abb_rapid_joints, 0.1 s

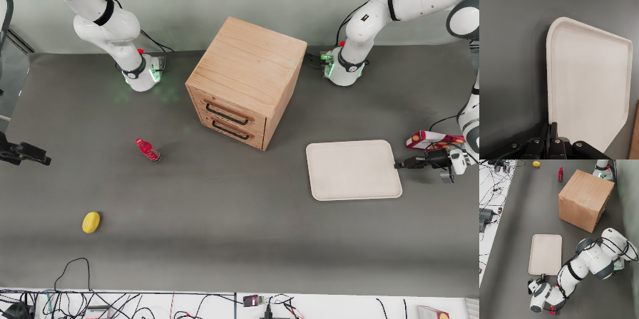R joints 45 42 -11 -104 -33 110 55, 502 168 27, 0 -75 -67, 1 -67 75, 6. Camera 834 -478 1046, -34 -4 -94, -1 100 -4
MoveAbsJ [45.4,41.7,-11.4,-103.9,-32.7,110.5,55.4], vmax, fine, tool0;
g_MoveTo 5.7;

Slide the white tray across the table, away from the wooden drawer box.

MoveAbsJ [45.5,41.7,-11.6,-104.3,-32.9,111.2,56.1], vmax, fine, tool0;
g_MoveTo 28.5;
